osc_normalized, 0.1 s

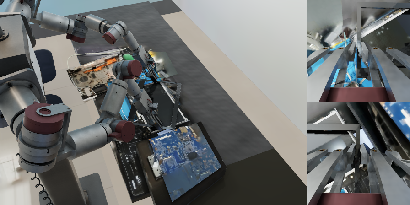R 472 -157 46, 41 -25 -88, -51 -86 1, 14. L 580 168 44, 41 -25 -88, -51 -86 1, 14. Camera 132 -954 1054, 26 66 -70, 93 -37 0

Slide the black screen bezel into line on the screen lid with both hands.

[0.055, -0.018, 0.008, -0.004, 0.002, 0.102, 1.00, -0.074, 0.016, 0.000, 0.000, 0.008, 0.103, 1.00]
